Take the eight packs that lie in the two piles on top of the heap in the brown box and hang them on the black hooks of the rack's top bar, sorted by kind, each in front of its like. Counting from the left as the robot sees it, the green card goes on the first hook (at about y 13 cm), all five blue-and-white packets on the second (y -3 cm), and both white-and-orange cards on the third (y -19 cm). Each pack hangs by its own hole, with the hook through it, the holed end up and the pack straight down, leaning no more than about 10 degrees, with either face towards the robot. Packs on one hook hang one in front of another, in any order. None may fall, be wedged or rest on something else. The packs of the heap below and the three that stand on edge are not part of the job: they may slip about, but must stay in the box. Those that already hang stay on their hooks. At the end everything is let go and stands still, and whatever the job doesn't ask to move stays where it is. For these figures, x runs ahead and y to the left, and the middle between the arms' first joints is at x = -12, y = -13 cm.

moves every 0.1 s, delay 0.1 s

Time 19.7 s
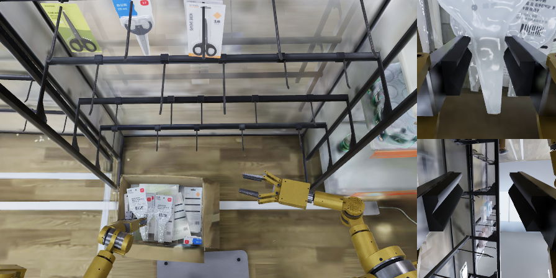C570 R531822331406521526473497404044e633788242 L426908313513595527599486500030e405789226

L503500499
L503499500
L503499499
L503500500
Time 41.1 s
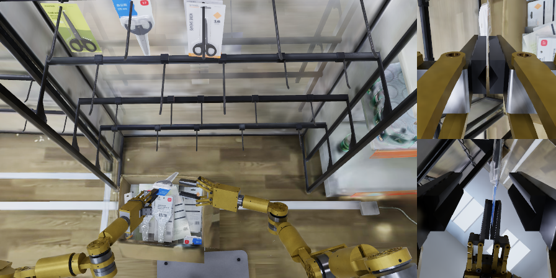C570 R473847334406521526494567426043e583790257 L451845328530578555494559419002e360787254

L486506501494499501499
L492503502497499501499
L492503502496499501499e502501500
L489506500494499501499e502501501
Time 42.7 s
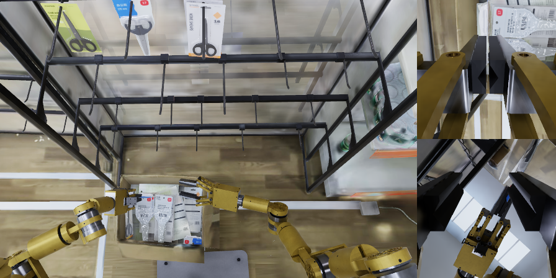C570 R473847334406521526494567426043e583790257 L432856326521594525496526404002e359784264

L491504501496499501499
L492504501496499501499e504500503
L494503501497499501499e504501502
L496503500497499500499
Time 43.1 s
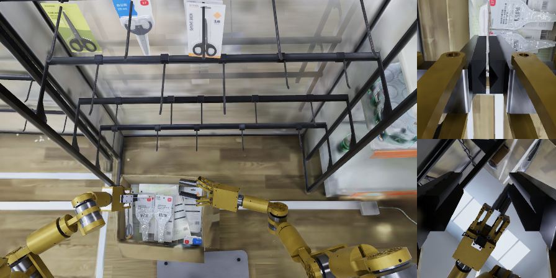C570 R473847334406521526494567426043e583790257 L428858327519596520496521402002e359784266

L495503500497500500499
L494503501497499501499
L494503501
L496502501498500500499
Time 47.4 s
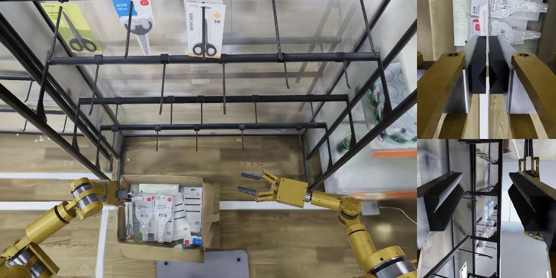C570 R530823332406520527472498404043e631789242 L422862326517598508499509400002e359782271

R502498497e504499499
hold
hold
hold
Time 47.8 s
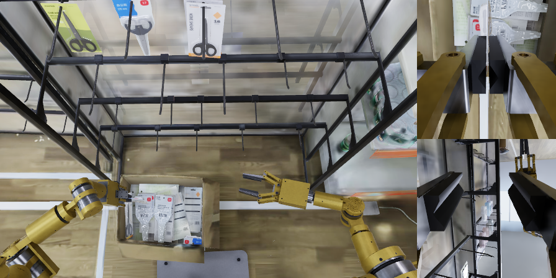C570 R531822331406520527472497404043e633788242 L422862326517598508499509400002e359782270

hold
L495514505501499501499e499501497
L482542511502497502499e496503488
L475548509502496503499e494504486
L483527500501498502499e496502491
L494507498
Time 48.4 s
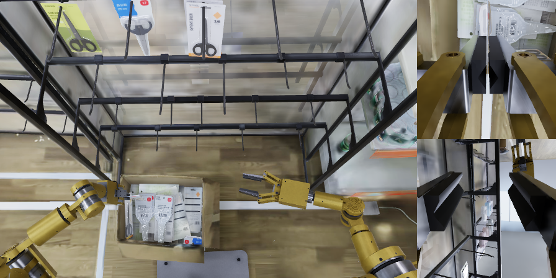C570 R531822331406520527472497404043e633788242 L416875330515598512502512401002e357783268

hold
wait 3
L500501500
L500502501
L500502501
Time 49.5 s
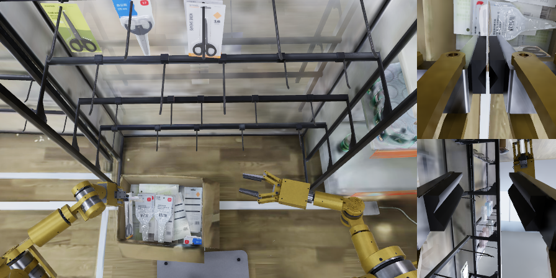C570 R531822331406520527472497404043e633788242 L415877330514598511502511401002e358783268

L500502501
L500503501
L500503500
L500502500
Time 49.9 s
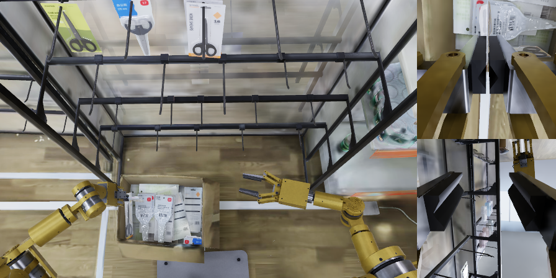C570 R531822331406520527472497404043e633788242 L415878330514598511503511401002e358783268

L500502500
L500503500
L500503500
L500502500
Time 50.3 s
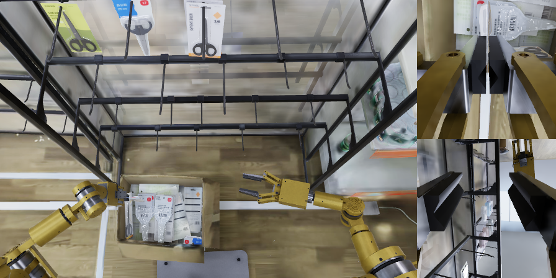C570 R531822331406520527472497404043e633788242 L415879330514598511503511401002e358783268

L500502500
L500503500
L500503500
L500503500
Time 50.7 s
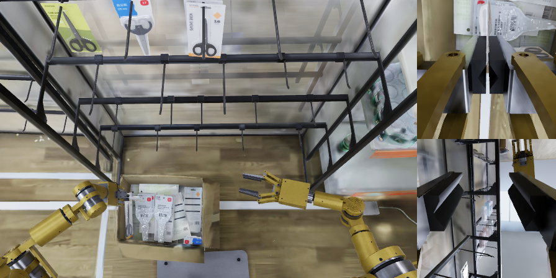C570 R531822331406520527472497404043e633788242 L415879330514598511503511401002e359783268

L500500500
L500500500
L500500500
L500499500
L500498500
L500497500
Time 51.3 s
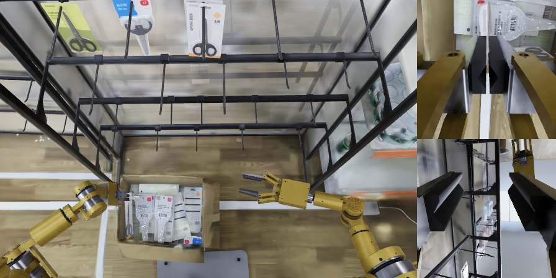C570 R531822331406520527472497404043e633788242 L415879330514598511502511401002e359783268

hold
L500500500
L500502500
L501503500
L500503500
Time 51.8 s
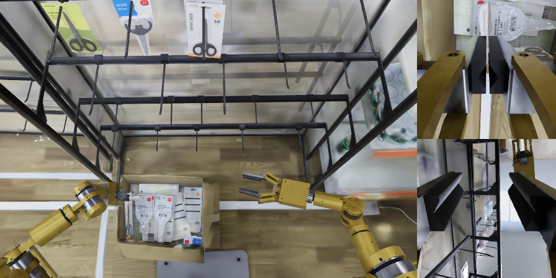C570 R531822331406520527472497404043e633788242 L416879330514598512502511401002e359783268

L500500500
L500500500
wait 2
L499498502
L499495504
L499494509
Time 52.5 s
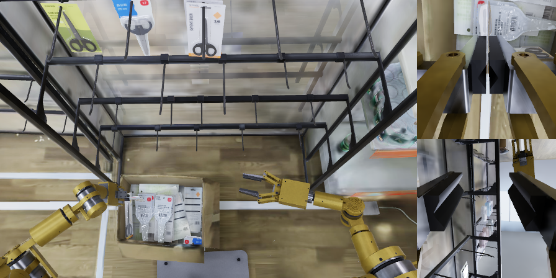C570 R531822331406520527472497404043e633788242 L415879331513598511503511401002e359783268

L500495513
L499495515
L499494515
L499495512
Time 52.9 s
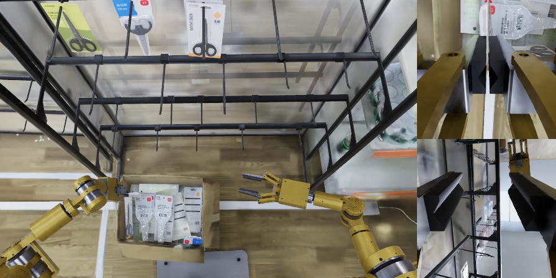C570 R531822331406520527472497404043e633788242 L415877336513598511502511401002e360782271

L500499509
L500502507
L500503504
L500505502
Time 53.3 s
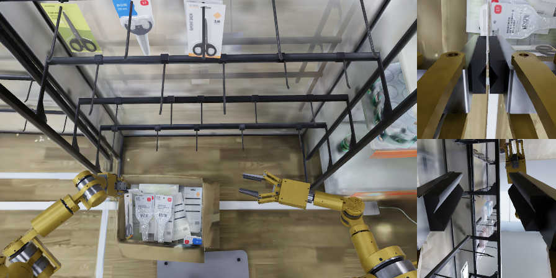C570 R531822331406520527472497404043e633788242 L414878339513598512503511401002e361781273

L500505496
L500504492
L501505488
L501505486
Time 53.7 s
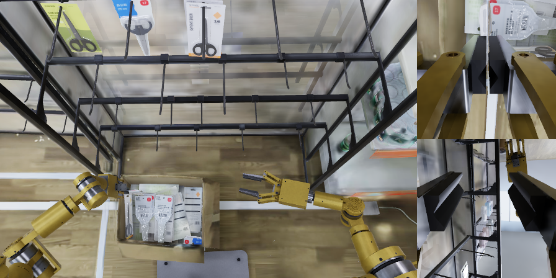C570 R531822331406520527472497404043e633788242 L415879336514598512503511401002e360782272

L501504489
L500504489
L500505487
L500504488
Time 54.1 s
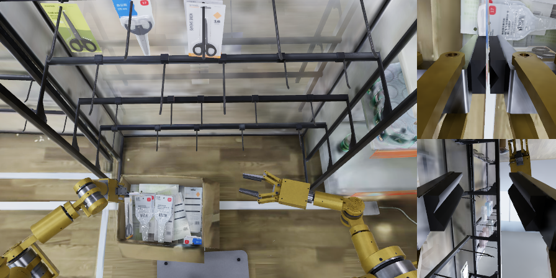C570 R531822331406520527472497404043e633788242 L415880333514598513502513401003e359783269

L500501493500501499498
L501499497
L500496497
L501493496
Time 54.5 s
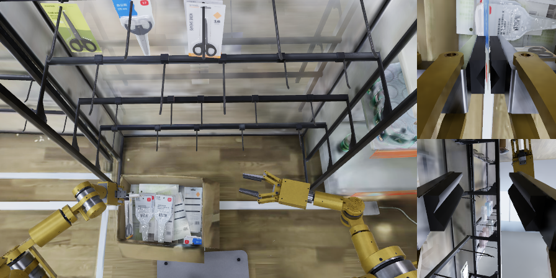C570 R531822331406520527472497404043e633788242 L415880331514598513502513401003e358783267

L500492495
L499492494
L498492492500498500497
L498491491
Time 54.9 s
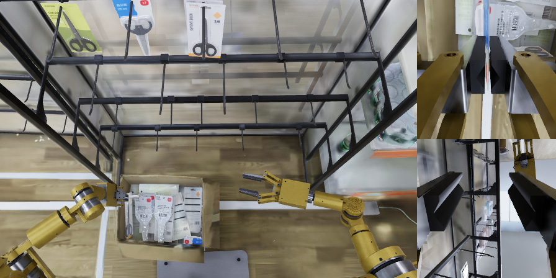C570 R531822331406520527472497404043e633788242 L415876329514598513503513401003e357783266

L498491489500498501497
L497490489500497501497
L498485487498497501497
L498480486496497501497
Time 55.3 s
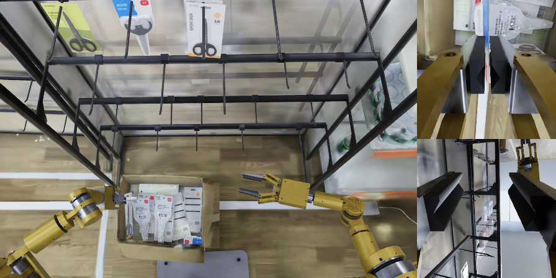C570 R531822331406520527472497404043e633788242 L413871324512599512507512401004e356783264

L499477488495497501497
L498476489495497501496
L500478492495500500496
L501481494495503500496
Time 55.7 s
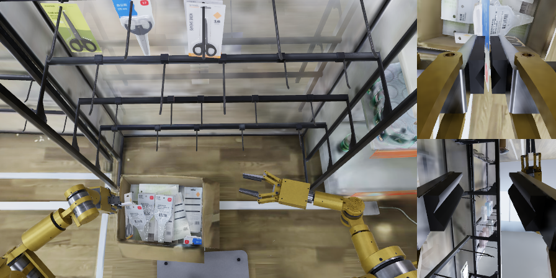C570 R531822331406520527472497404043e633788242 L411863317509599504510503401002e357783267

L501483497495503501500
L502484497495504501500
L502486496495505501500
L501489495495504502499
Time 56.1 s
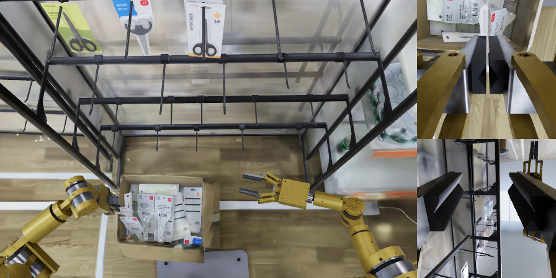C570 R531822331406520527472497404043e633788242 L411856314507600494503494400002e360781274

L502491493495504501499
L503493491495504501499
L499495489496502501499
L498496488
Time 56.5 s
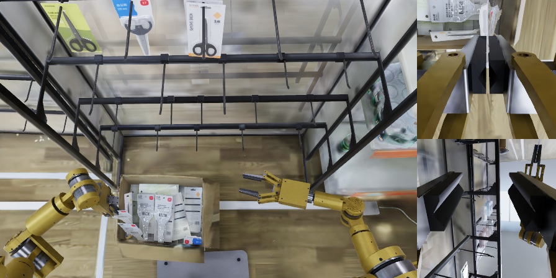C570 R531822331406520527472497404043e633788242 L411854311505599487499487401002e361780277

L496497487498500500499
L495497488
L495498488
L495499487
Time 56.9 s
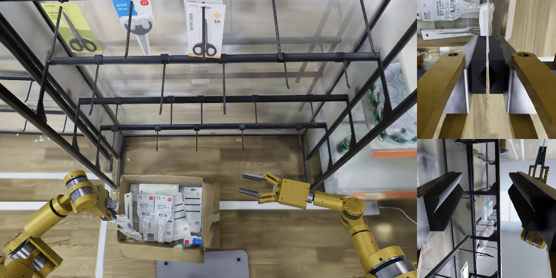C570 R531822331406520527472497404043e633788242 L410852306505599486499486401002e360780275

L495500486
L495499486
L497500490
L497500490
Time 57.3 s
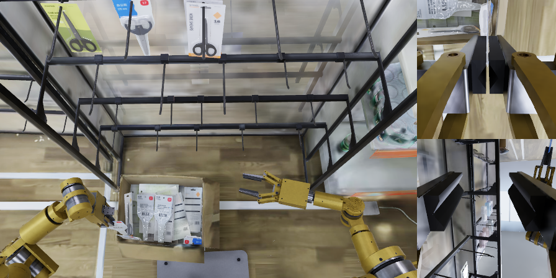C570 R531822331406520527472497404043e633788242 L408852301505599486498486401002e358781271

L495500488
L495501488
L497501488
L499500488
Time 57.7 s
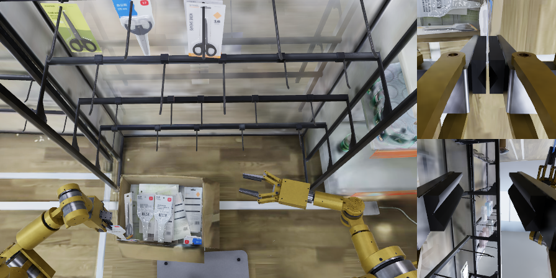C570 R531822331406520527472497404043e633788242 L407852297505599486499487401002e356782268

L500500492
L500500497
L500500501
L500500503
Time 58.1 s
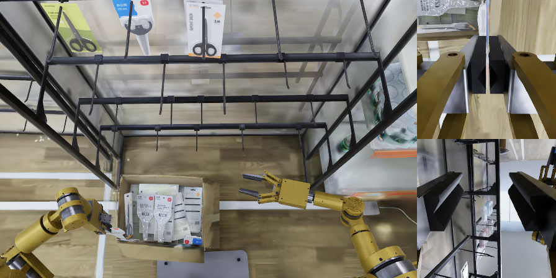C570 R531822331406520527472497404043e633788242 L407852295505599487499487401002e356783267

L500500508e506501503
L500500513e507501505
L501490518
L501480522
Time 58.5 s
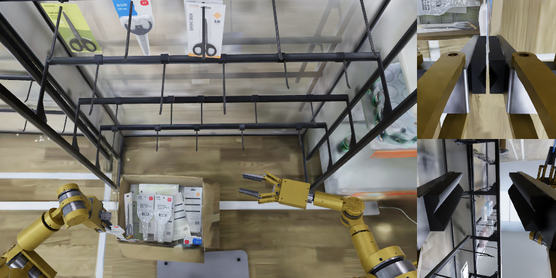C570 R531822331406520527472497404043e633788242 L406851299505599485499485401002e358782270

L501465524
L501455522
L503471516
L504490508
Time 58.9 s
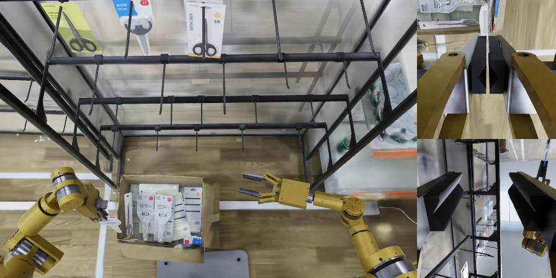C570 R531822331406520527472497404043e633788242 L406837307505599486499486401002e361779279

L501499501
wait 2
R499501502e498501501
R497505505503500500500e494502502
R494509509506501499500e489504502
R490513514508502498500e483506503
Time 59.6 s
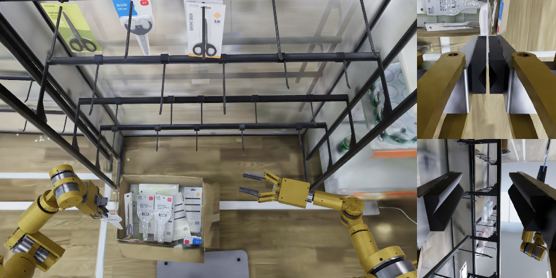C570 R530825335406520529471504404043e629789243 L406837307505599486499486401002e362778280

R485517515510502498500e477507505
R479519516510502498500e472507507
R473520515511501497500e468507508
R467521513513500496500e465506510
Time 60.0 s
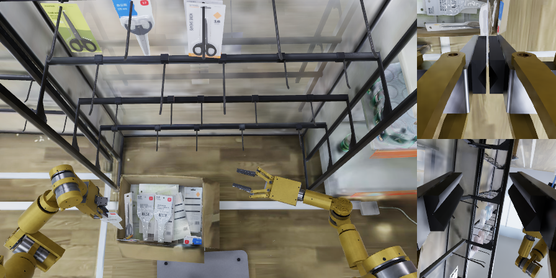C570 R523833340408520533470520407043e620791245 L406837307505599486499486401002e362778280

R461520510514499496500e463505511
R456519505513498496500e462503512
R451516501513497496500e461501512
R448513496513495496500e461500513
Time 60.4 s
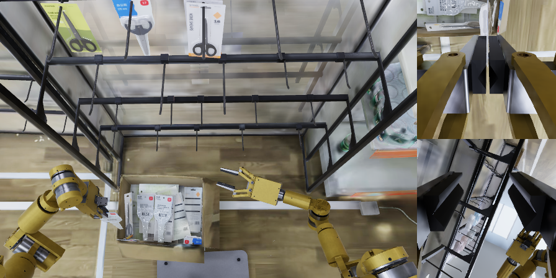C570 R504844342409521535477544413043e604793251 L406837307505599486499486401002e362778280

R446509492513494497500e463498513
R447506490513494497500e465496512
R450503488511494497500e468495510
R455500487510494498500e473495509
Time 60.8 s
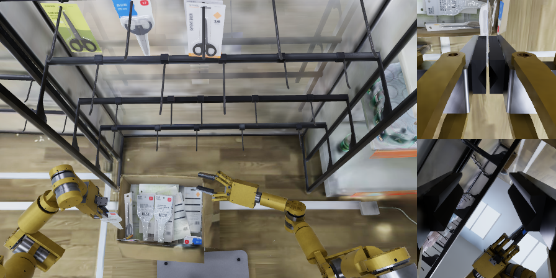C570 R486847339407521531487559421043e593792254 L406837307505599486499486401002e362778280

R463498488508494499500e478495508
R472498491506496499500e483496506
R483498495504498499500e490497503
R492498497e496499501
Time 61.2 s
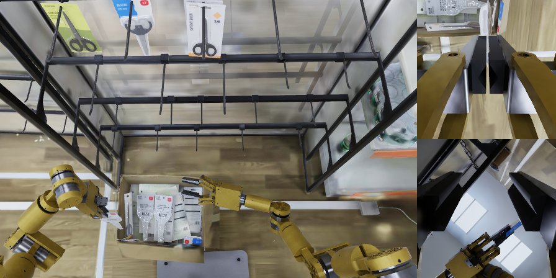C570 R475847335406521527493567426043e586790257 L406837307505599486499486401002e362778280

R498499500
hold
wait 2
L506500502501500499499
L511500504502500498499
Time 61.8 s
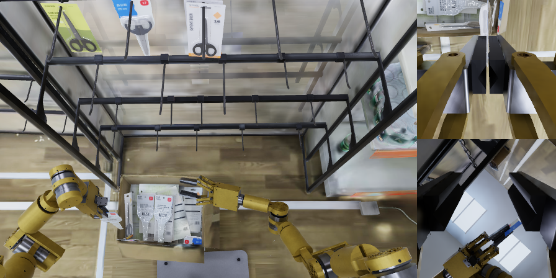C570 R474847335406521527494567426043e585790257 L408837308506599487499487401002e362778280

L514501505502500498499
L514501505502500498499
L514501504503500498499
L514501504503500498499
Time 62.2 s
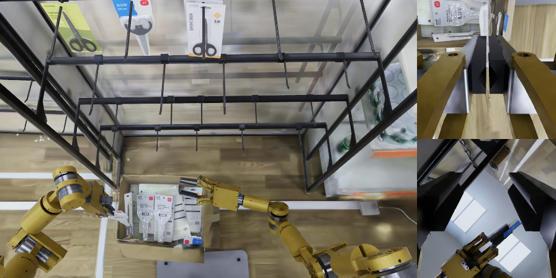C570 R474847335406521527494567426043e585790257 L413837310509599490499490401002e364779280

L514501504502500498499
L511501503502500498499
L511501503502500498499
L512501503502500498499
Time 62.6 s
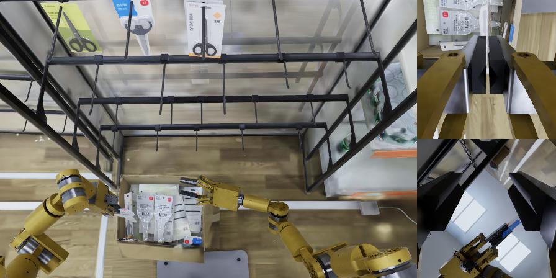C570 R474847335406521527494567426043e585790257 L418837311512599493498493400002e366779280

L514501504502500498499
L514501504502500498499
L514501504502500498499
L514501504502500498499
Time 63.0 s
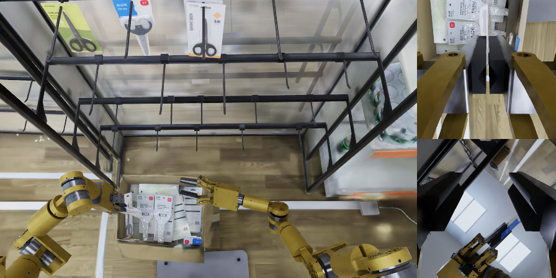C570 R474847335406521527494567426043e585790257 L425838313516599497498497400002e368780279

L514501504503500498499
L511501503
L510502503502500499499
L512502505503500498499
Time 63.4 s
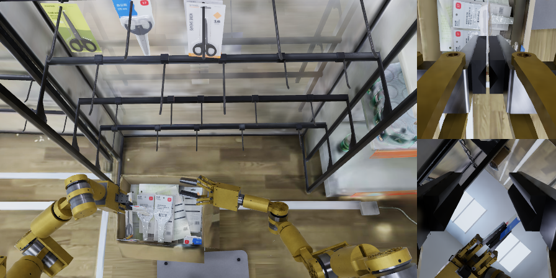C570 R474847335406521527494567426043e585790257 L429838315517598500498501400002e370781278

L513502504503501498499e508505493
L513502504503501498499e509505493
L515502504503500498499
L514502504503500498499
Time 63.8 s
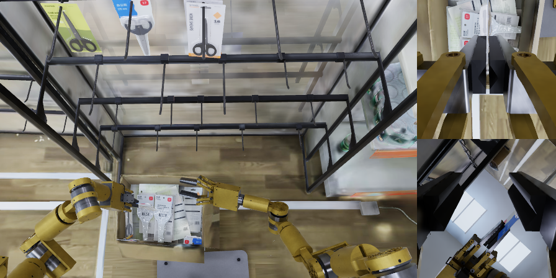C570 R474847335406521527494567426043e585790257 L435838317521598505498506400002e372782276

L514502504503500498499
L509502503
L508503504504501499499
L510504507506501498499
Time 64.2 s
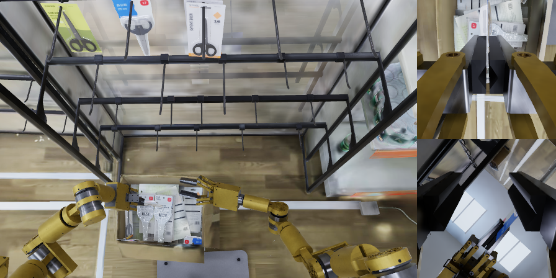C570 R474847335406521527494567426043e585790257 L440839319523597510498511401002e373783275

L511505506506501498499
L510505507506501499499
L510505506506501499499e504506486
L506504503504500499499e505505488
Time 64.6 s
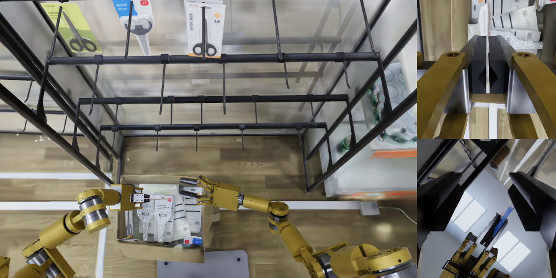C570 R474847335406521527494567426043e585790257 L444841323525595519497521402002e373785271

L507506502505500499499
L507506508508501500499
L507508508508502500499
L507507507508501499499
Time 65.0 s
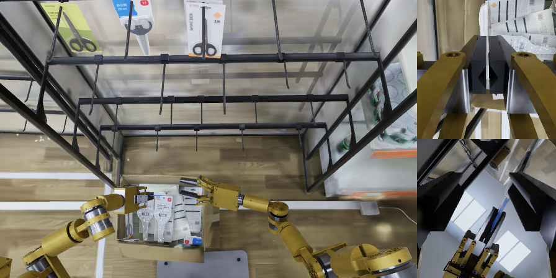C570 R474847335406521527494567426043e585790257 L448842326528592529496531405002e372787265

L505508507508501500499
L506509507508501500499
L506509508509501499499
L505509506508501500499e497504480
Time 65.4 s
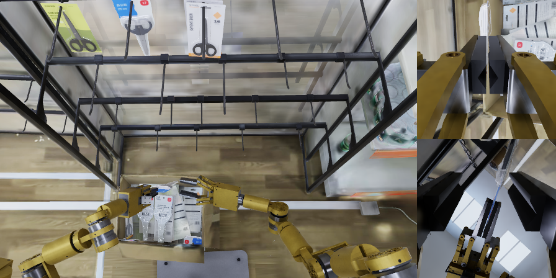C570 R474847335406521527494567426043e585790257 L452844331530586541496544410002e370788259

L504510506507501500499e498504481
L507509507508501499499
L506509507509501500499
L505510505508501500499
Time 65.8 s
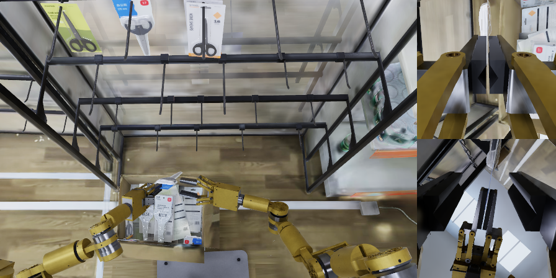C570 R474847335406521527494567426043e585790257 L455847335532580551495555417002e368789253

L508506503507501500499
L510503501507501500499
L513502501508502500499
L510503500506501500499
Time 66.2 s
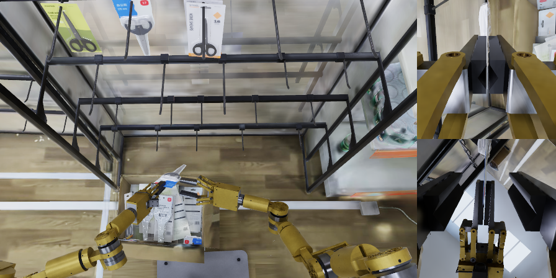C570 R474847335406521527494567426043e585790257 L459848337534572561495566425002e369790247

L514495491
L519486484501500500499
L524481481
L524481480
